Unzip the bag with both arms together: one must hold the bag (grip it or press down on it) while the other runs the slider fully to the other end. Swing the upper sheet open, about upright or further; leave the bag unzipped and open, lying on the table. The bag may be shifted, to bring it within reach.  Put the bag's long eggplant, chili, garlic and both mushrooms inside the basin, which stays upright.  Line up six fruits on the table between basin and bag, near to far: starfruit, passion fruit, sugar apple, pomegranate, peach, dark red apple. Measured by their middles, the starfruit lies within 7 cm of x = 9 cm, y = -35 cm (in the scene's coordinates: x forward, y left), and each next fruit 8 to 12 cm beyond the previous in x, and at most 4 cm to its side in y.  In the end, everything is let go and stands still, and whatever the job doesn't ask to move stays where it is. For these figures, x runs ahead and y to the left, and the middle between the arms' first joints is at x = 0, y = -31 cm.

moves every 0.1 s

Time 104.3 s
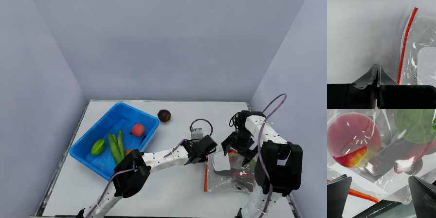C549 R584698339513598487566482427087 L546710349528579555596472493003

R503515501497500496500 L500498500
R503515501497500496500
R503515501497500496500
R503515501497500496500
R503515501497500496500
R503515501497500496500 L509500500
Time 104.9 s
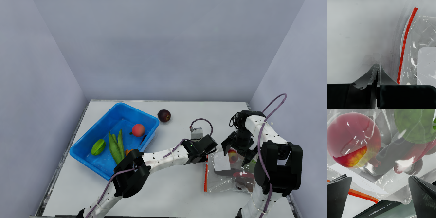C549 R584698339513598487566482427087 L545710349527579555596472493003

R503515501497500496500 L518500501
R503515501497500496500 L524500501
R503515501497500496500 L525503498
R503515501497500496500 L514507488499500503500
R503515501497500496500 L509506480
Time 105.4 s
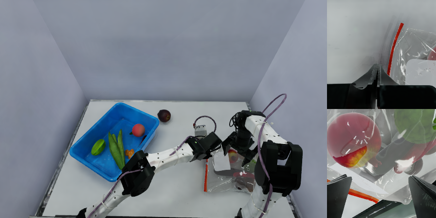C549 R584698339513598487566482427087 L550709353525578557596472496003

R503515501497500496500 L507503471
R503515501497500496500 L506502465
R503515501497500496500 L505501459499503499500
R503515501497500496500 L506490460500503497500
R503515501497500496500 L509480463501503494500
